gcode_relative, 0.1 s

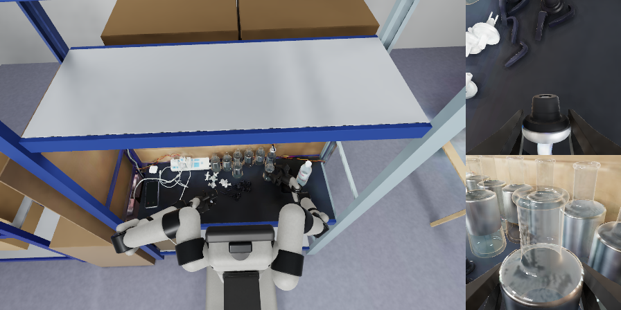R 524 -186 93, 63 78 -8, 78 -63 0, 56. L 348 140 71, 37 -55 -75, -92 -35 -19, 33. Camera -182 6 1332, 55 1 -84, -2 -100 -3

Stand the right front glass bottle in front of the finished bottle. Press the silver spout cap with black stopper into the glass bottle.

T1 G91 G1 X0.0 Y0.0 Z0.0 A0.0 B0.0 C0.0 S14.8
T2 G91 G1 X5.9 Y-9.9 Z7.7 A2.2 B-2.5 C-2.3 S0.0
